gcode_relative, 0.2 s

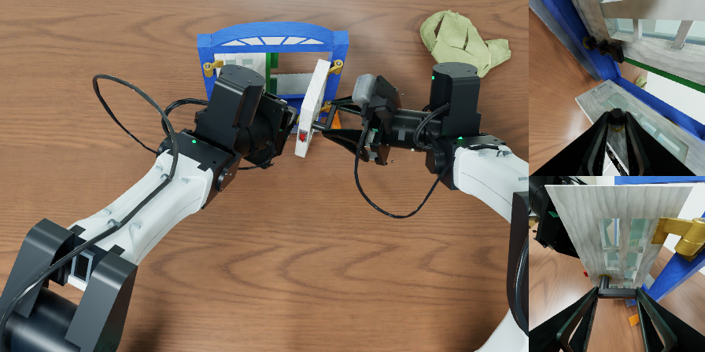R 407 -72 136, 31 89 -34, 94 -33 1, 47. L 408 1 138, 54 -54 -65, 65 -23 73, 19. Camera 34 36 901, 34 0 -94, 0 -100 0

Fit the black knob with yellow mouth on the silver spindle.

T1 G91 G1 X-0.5 Y2.3 Z0.3 A0.0 B-0.2 C0.2 S3.0
T2 G91 G1 X-2.7 Y-5.2 Z0.5 A-0.1 B-0.1 C-0.6 S0.0
